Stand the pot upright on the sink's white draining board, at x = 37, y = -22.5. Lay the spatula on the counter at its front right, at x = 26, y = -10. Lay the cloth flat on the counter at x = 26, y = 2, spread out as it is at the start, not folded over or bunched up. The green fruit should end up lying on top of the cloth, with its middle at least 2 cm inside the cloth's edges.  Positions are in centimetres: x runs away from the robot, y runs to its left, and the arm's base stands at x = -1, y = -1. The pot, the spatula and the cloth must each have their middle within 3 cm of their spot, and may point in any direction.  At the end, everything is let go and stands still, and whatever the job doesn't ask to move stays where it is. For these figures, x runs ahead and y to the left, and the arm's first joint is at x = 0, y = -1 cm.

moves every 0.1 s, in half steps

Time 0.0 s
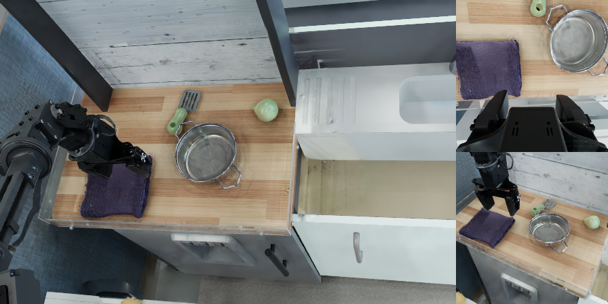C560 R425648322512599506401511513056

R513508505497486503474
R522514515495470507474
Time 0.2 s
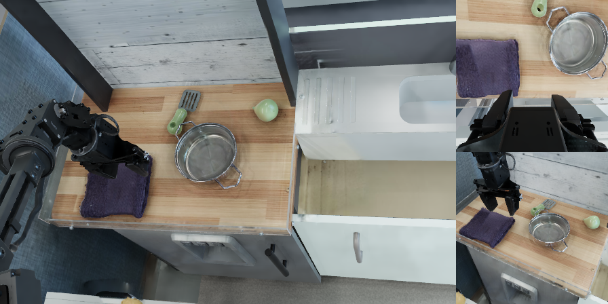C560 R427649322511599505401510506039

R531518520497468507485
R531520520497468507500
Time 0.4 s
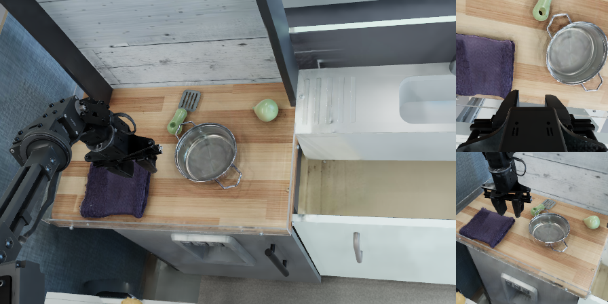C560 R430652324508600504401508494030

R531522520497468507500
R529522519497468507500
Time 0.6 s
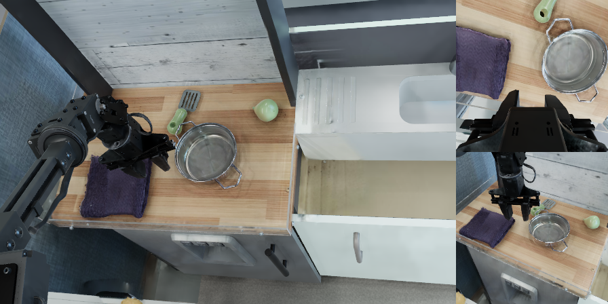C560 R433654324505600502402505481030

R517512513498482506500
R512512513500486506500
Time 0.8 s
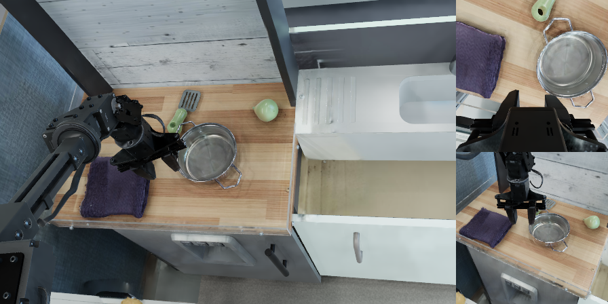C560 R435656325503600500403503476030

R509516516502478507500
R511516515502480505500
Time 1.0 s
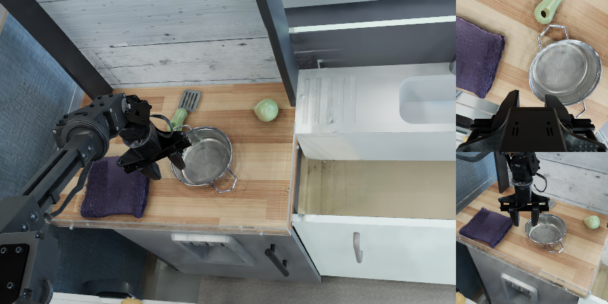C560 R437658325501600500405501469030

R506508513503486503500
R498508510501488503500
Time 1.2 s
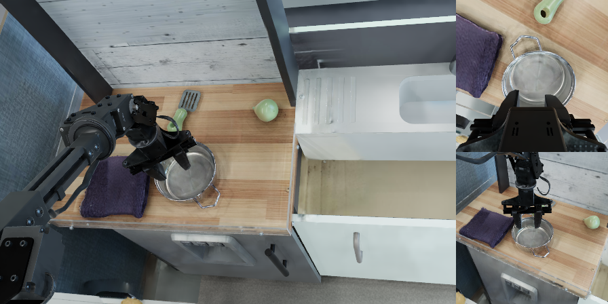C560 R437659326501600499406500466030

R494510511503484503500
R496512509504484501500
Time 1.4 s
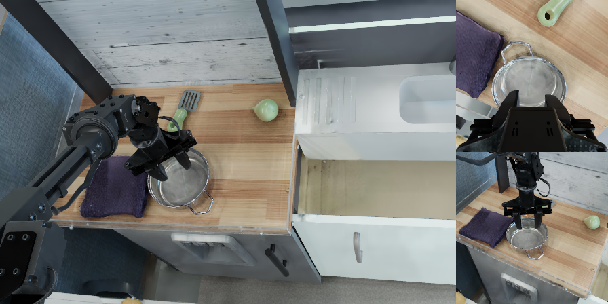C560 R437661326500600500408500462030

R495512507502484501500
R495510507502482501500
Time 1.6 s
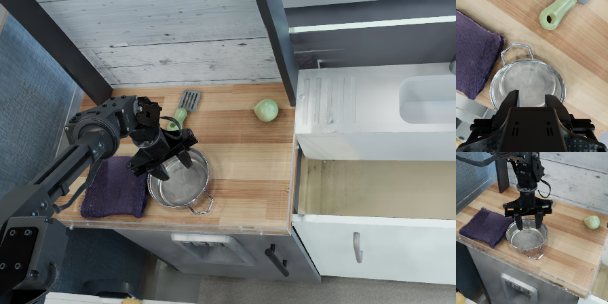C560 R437662327500600500409500458030

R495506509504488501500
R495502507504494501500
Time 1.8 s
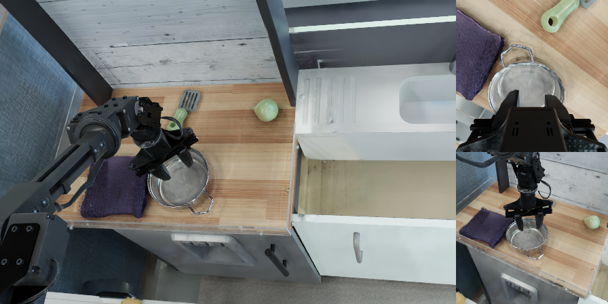C560 R437662327500600501410501456030

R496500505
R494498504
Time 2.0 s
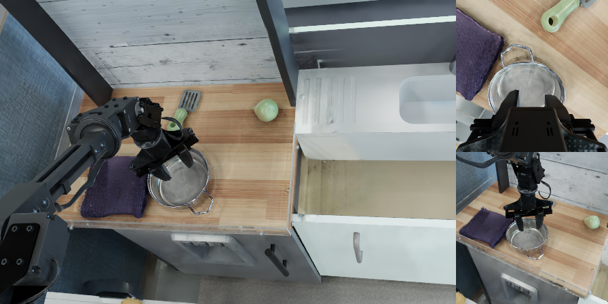C560 R437662327500600501410501456030

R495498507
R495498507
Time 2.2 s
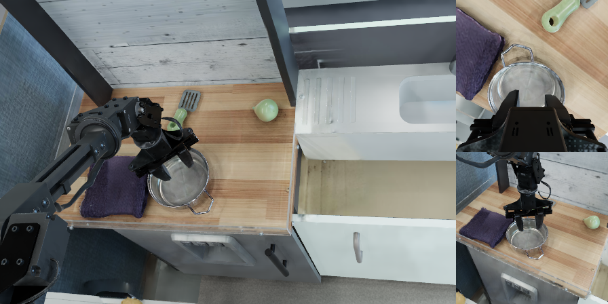C560 R437662327500600501411500455030

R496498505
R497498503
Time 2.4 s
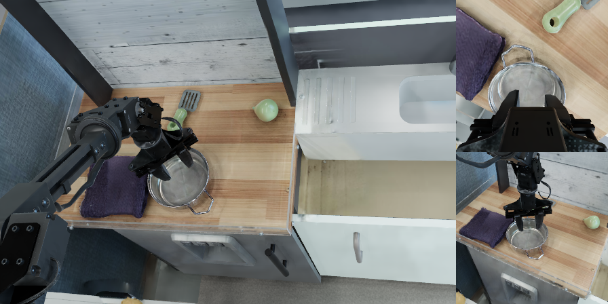C560 R437662327500600501411500455030

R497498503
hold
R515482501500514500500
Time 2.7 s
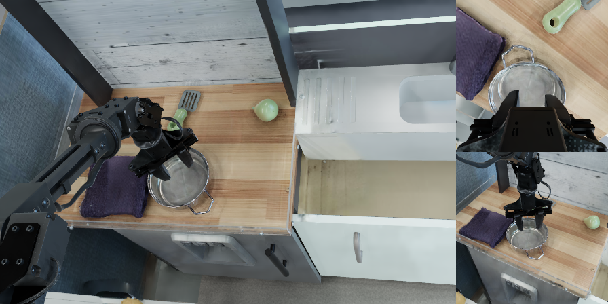C560 R437662327500600501411500455030

R530464499500528500500
R548486497498536499500
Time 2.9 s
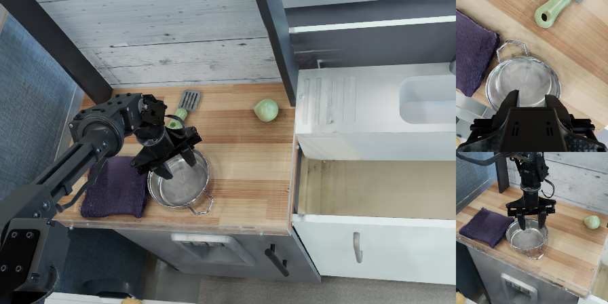C560 R440660327499600501408500461030

R562510500500542500500
R544540497500536500500
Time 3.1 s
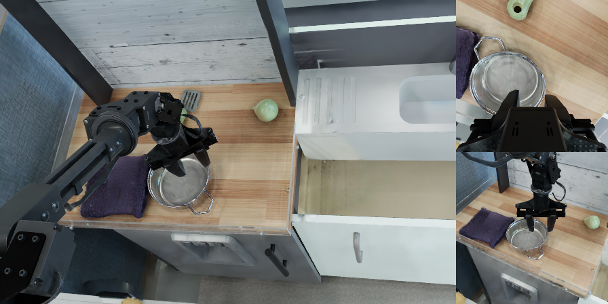C560 R446661327500600502404500473030

R524560498500528500500
R506552496497516501500
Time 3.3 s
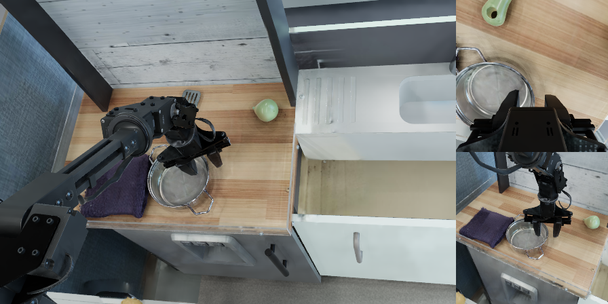C560 R447667328500600503402501478030

R499538491496508500500
R501518496498506499470
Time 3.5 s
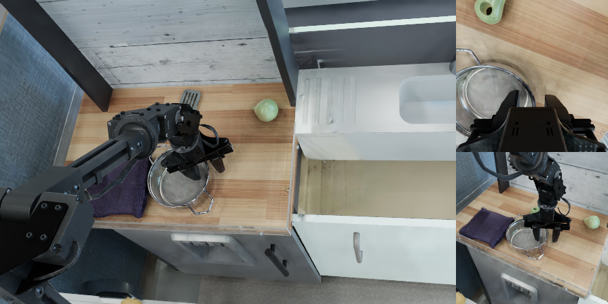C560 R447670328500600503402501479023

R501508496497506501470
R501504496497506501484
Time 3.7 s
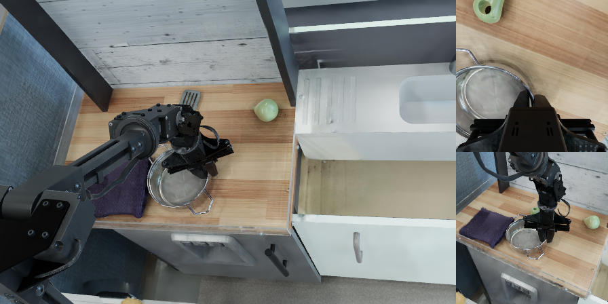C560 R447670328500600502402500480007

R501502498500506500494
R501502498500504500494
R501502498498504499494
R501478498
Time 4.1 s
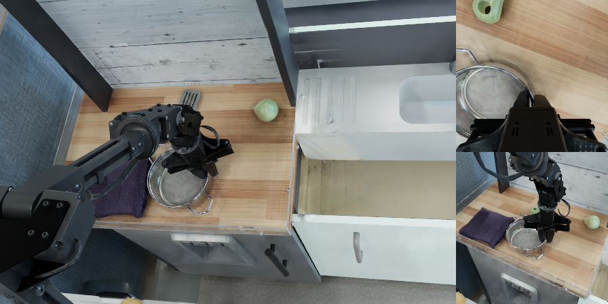C560 R447670327500600502402500481007

R501452498
R514440503
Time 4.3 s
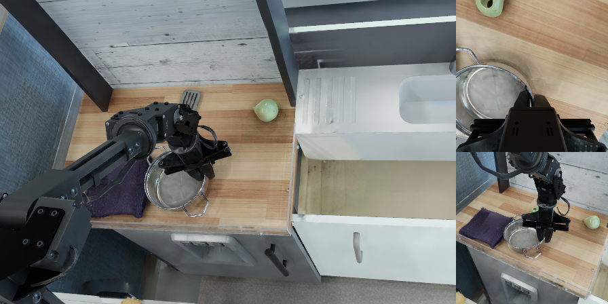C560 R447667326499600499402499483006

R528436511
R525458512
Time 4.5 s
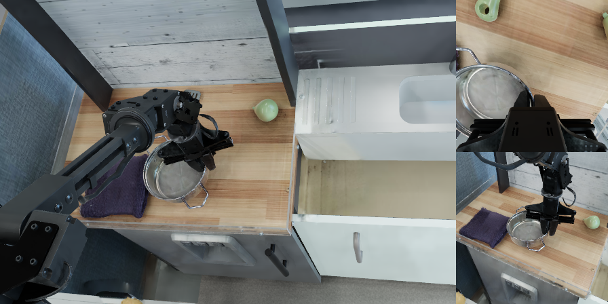C560 R450662327499600500401499485006

R513482505
R502492501
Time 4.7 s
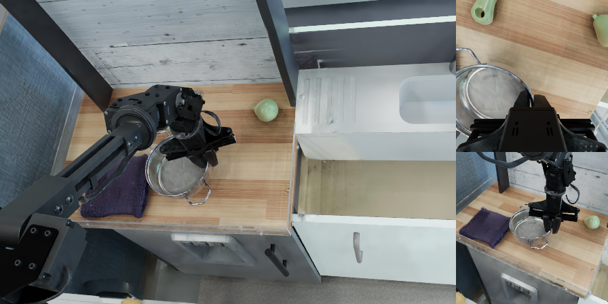C560 R450661328499600501401499486006

R502492501
R502492501
R501494498
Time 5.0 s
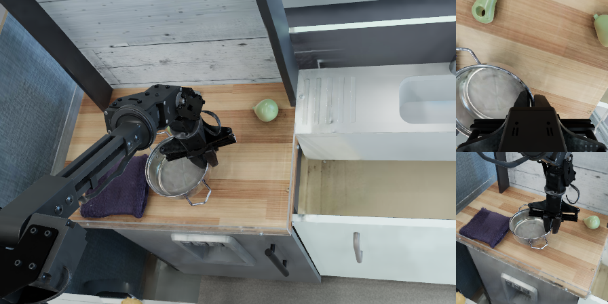C560 R450661327499600500401499485006

R502494501
R500496500
